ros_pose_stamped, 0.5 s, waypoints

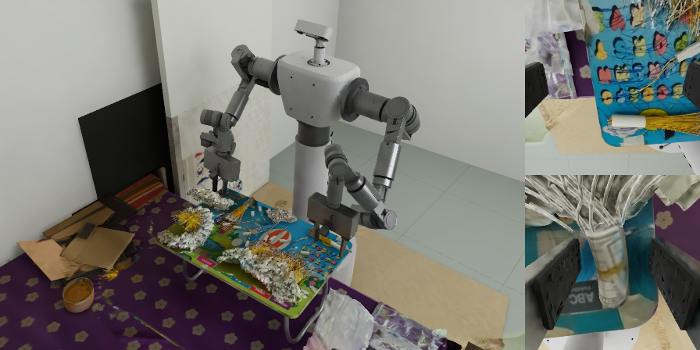R 454 -131 308, 17 -1 -99, -2 -100 0, 46. L 476 428 378, -1 -2 -100, 3 -100 1, 94. Camera 1498 1049 1466, -61 -55 -56, -67 74 0
right_pose: {position: {x: 0.4535, y: -0.1314, z: 0.3080}, orientation: {x: 0.996, y: -0.012, z: 0.083, w: 0.002}}
right_gripper: {position: 0.0457}
left_pose: {position: {x: 0.4763, y: 0.4281, z: 0.3780}, orientation: {x: 1.000, y: 0.013, z: -0.006, w: 0.007}}
left_gripper: {position: 0.0939}

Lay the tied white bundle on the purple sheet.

right_pose: {position: {x: 0.4543, y: -0.1308, z: 0.3091}, orientation: {x: 0.996, y: -0.012, z: 0.087, w: 0.001}}
right_gripper: {position: 0.0000}
